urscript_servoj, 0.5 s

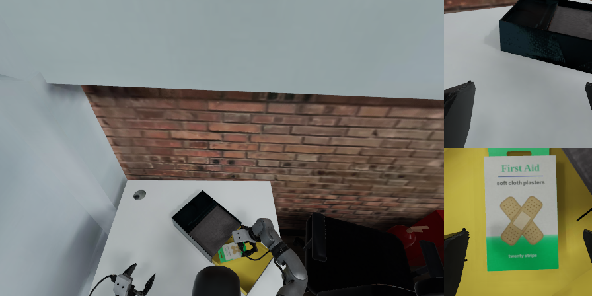R joints -64 -46 49 17 9 14 79, 298 -79 62, -13 46 -88, 96 28 1, 80. L joints 18 19 76 -39 -22 46 -81, 157 281 151, 89 -36 -27, -36 -93 6, 80. Camera -55 10 1051, 68 1 -73, 4 -100 2
servoj([-1.1110, -0.7942, 0.8552, 0.2888, 0.1632, 0.2440, 1.3711]) # right
rq_move(0) # right
servoj([0.3108, 0.3278, 1.3190, -0.6872, -0.3831, 0.8073, -1.4117]) # left
rq_move(0) # left

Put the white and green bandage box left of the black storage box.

servoj([-1.1004, -0.7663, 0.8939, 0.3240, 0.1482, 0.2128, 1.3467]) # right
